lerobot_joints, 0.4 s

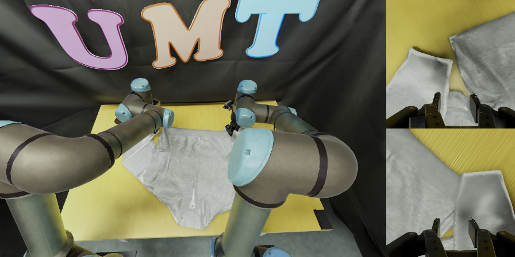R joints 78 -68 101 -123 -90 133, 602 -271 99, 1 0 -100, 58 -81 0, 44. L joints 68 -64 94 -120 -89 -170, 627 178 96, -1 1 -100, -51 -86 0, 44. Camera 15 -21 901, 61 -3 -79, -4 -100 1
{"right_j1.pos": 78.0, "right_j2.pos": -68.1, "right_j3.pos": 100.6, "right_j4.pos": -122.7, "right_j5.pos": -90.0, "right_j6.pos": 133.1, "right_grip.pos": 50, "left_j1.pos": 68.3, "left_j2.pos": -63.7, "left_j3.pos": 94.1, "left_j4.pos": -120.0, "left_j5.pos": -89.5, "left_j6.pos": -170.4, "left_grip.pos": 51}

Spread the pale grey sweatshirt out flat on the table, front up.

{"right_j1.pos": 78.1, "right_j2.pos": -67.2, "right_j3.pos": 99.5, "right_j4.pos": -122.6, "right_j5.pos": -90.0, "right_j6.pos": 134.9, "right_grip.pos": 50, "left_j1.pos": 68.6, "left_j2.pos": -62.8, "left_j3.pos": 93.1, "left_j4.pos": -119.9, "left_j5.pos": -89.5, "left_j6.pos": -168.1, "left_grip.pos": 51}
